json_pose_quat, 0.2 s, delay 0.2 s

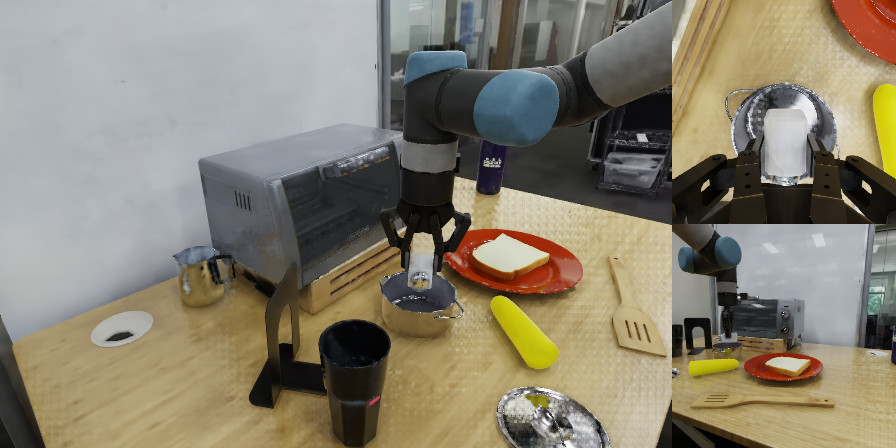R 502 33 104, -1 0 -100, -82 -57 0, 34. Camera 168 490 423, 69 -59 -41, -65 -76 -2
{"arm": {"position": [0.502, 0.033, 0.104], "rotation": [0.000, 0.885, -0.465, -0.003], "gripper": 0.034}}

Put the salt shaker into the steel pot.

{"arm": {"position": [0.503, 0.033, 0.092], "rotation": [0.000, 0.886, -0.464, -0.003], "gripper": 0.000}}
